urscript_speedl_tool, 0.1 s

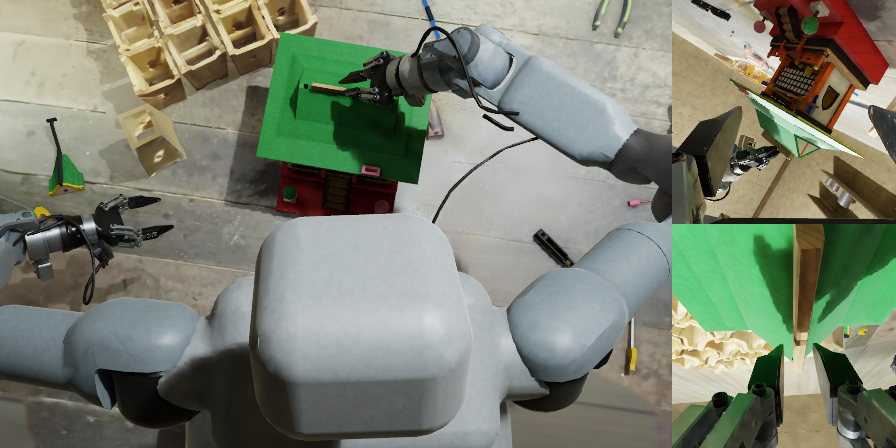R 12 1233 458, -70 71 11, -16 0 -99, 20. L -324 1330 247, 89 38 27, -44 51 74, 79. Camera 1544, 0 99 17, 100 0 0

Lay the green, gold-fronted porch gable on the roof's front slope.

speedl(in_tool([-0.009, 0.017, -0.069, -0.03, -0.01, 0.02]), a=5) # right
rq_move(206) # right
speedl(in_tool([0.010, 0.082, -0.041, -0.38, 0.05, -0.13]), a=5) # left
rq_move(155) # left
